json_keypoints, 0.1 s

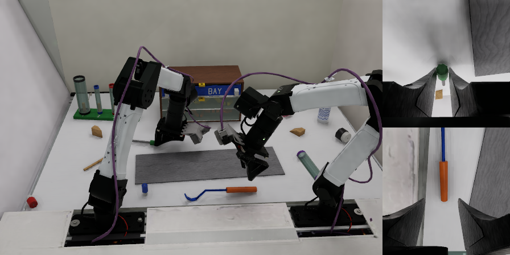R 108 -89 92, -8 48 -87, 99 14 -1, 54. L 366 171 18, 2 19 -98, -97 25 3, 19. Camera -765 120 822, 83 -5 -55, -5 -100 0
{"right": {"points": [117.0, -146.1, 196.6, 71.1, -93.8, 92.1, 144.5, -83.5, 91.2]}, "left": {"points": [364.3, 148.4, 135.5, 347.8, 175.5, 18.2, 385.2, 165.8, 17.0]}}

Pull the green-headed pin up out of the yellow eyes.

{"right": {"points": [116.9, -146.2, 196.6, 70.7, -94.1, 92.0, 144.4, -83.8, 91.1]}, "left": {"points": [364.7, 147.7, 130.8, 359.3, 171.6, 12.9, 378.7, 166.6, 12.7]}}
